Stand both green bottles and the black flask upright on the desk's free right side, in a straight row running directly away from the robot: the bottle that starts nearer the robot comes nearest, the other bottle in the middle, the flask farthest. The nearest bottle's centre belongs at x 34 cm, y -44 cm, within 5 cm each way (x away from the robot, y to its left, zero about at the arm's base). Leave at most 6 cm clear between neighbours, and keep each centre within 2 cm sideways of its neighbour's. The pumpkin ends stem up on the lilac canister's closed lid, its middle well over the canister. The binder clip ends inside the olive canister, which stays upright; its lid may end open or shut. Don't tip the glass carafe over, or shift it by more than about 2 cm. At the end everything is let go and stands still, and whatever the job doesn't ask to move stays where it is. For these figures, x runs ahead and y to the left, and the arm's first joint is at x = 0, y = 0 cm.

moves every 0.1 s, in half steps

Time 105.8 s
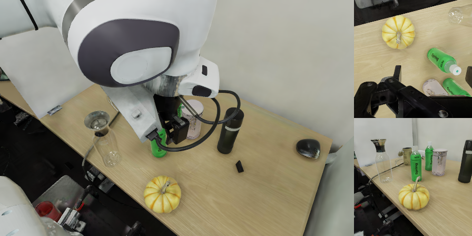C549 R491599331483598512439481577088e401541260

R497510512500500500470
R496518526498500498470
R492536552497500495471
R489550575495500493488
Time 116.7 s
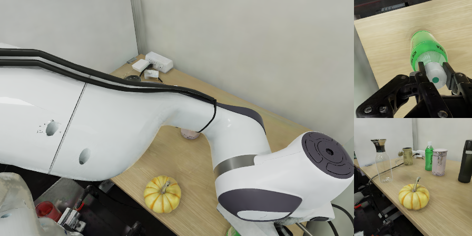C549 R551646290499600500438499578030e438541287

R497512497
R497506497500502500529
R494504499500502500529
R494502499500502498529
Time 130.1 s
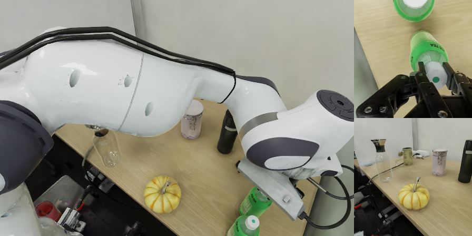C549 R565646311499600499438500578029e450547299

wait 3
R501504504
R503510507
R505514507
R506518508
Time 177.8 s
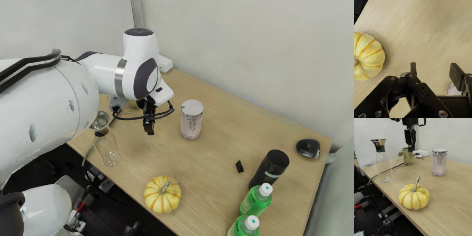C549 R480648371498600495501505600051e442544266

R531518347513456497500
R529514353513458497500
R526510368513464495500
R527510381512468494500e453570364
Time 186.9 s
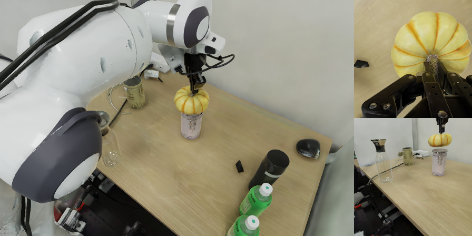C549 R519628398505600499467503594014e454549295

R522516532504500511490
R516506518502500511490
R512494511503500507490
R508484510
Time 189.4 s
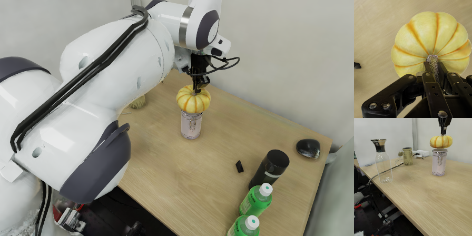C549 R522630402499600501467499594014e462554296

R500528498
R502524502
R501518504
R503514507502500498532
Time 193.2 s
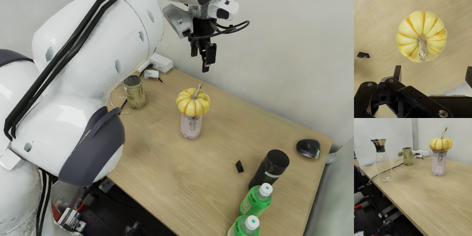C549 R522604402500600501467499594088e459553300

hold
hold
hold
hold
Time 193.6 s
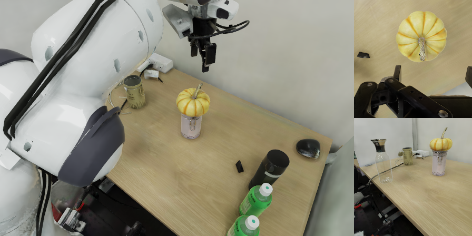C549 R522604402500600501467499594088e459553300

hold
hold
hold
hold
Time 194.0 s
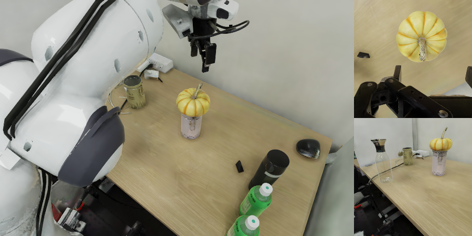C549 R522604402500600501467499594088e459553300

hold
hold
hold
hold
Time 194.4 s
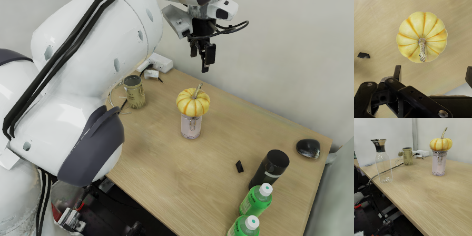C549 R522604402500600501467499594088e459553300

done
